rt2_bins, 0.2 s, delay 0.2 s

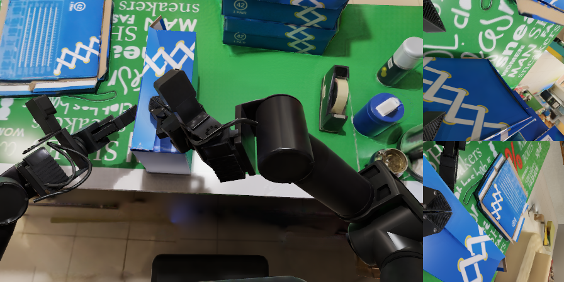R 449 124 218, 60 56 -56, 68 -73 -1, 0. L 485 216 100, 74 -47 -48, -4 -75 66, 103. Camera 161 -2 797, 34 1 -94, 3 -100 0

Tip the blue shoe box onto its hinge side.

0 127 127 134 127 127 129 181 127 134 130 128 128 128 0
